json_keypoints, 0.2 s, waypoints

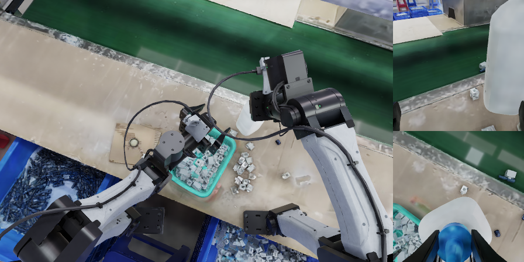R 304 -144 244, 46 6 -89, 14 -99 0, 26. L 286 -25 165, 71 -68 -20, -70 -72 -2, 98. Camera 48 20 814, 30 1 -96, 2 -100 0
{"right": {"points": [249.7, -151.8, 350.1, 301.2, -121.3, 243.6, 307.6, -166.7, 243.6]}, "left": {"points": [201.6, 56.3, 188.9, 245.0, -67.7, 163.9, 327.4, 17.0, 166.4]}}

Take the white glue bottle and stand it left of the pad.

{"right": {"points": [258.9, -142.4, 365.1, 317.7, -121.7, 262.1, 321.4, -141.4, 262.2]}, "left": {"points": [198.3, 47.6, 178.4, 235.0, -79.3, 156.9, 321.9, 0.8, 157.8]}}
